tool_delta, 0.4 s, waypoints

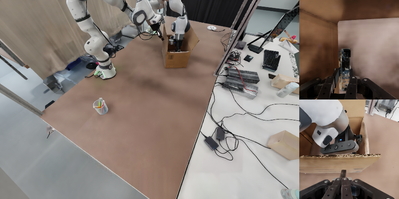R 113 568 1120, 53 85 2, 4 0 -100, 0. L 271 756 1096, -1 94 -34, -4 34 94, 26. Camera 854, -2 81 59, 100 2 0

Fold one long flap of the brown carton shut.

R500500500500500500500 L498506506499500500474
